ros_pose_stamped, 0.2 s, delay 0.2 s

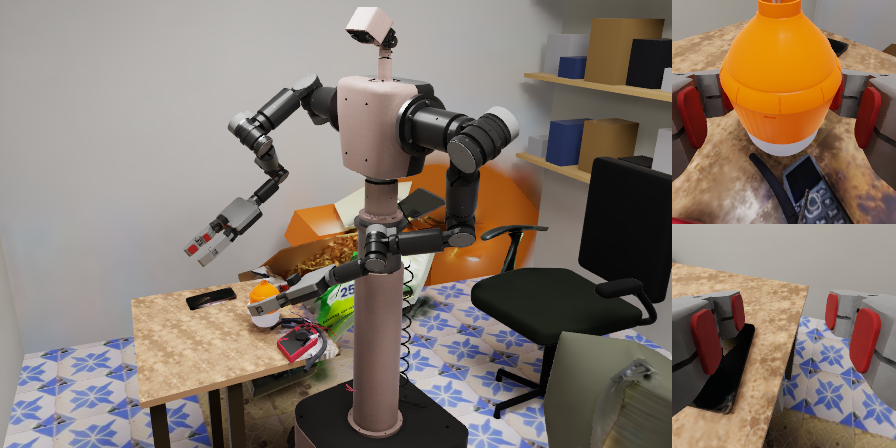R 453 -431 123, 85 7 -53, 7 -100 -2, 91. L 370 -100 71, 50 -72 -47, -83 -56 -3, 69. Base. Camera 1025 1386 912, -50 -80 -34, -85 53 0
right_pose: {position: {x: 0.4530, y: -0.4305, z: 0.1233}, orientation: {x: -0.873, y: -0.025, z: -0.486, w: 0.028}}
right_gripper: {position: 0.0911}
left_pose: {position: {x: 0.3703, y: -0.0998, z: 0.0706}, orientation: {x: 0.755, y: -0.409, z: 0.458, w: 0.229}}
left_gripper: {position: 0.0690}
base: {forward: 0.0000, left: 0.0000, turn_left: 0.000}

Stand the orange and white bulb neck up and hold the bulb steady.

right_pose: {position: {x: 0.4529, y: -0.4306, z: 0.1232}, orientation: {x: -0.873, y: -0.026, z: -0.486, w: 0.028}}
right_gripper: {position: 0.0895}
left_pose: {position: {x: 0.3770, y: -0.1000, z: 0.0911}, orientation: {x: 0.757, y: -0.404, z: 0.460, w: 0.230}}
left_gripper: {position: 0.0716}
base: {forward: -0.0001, left: 0.0000, turn_left: 0.000}
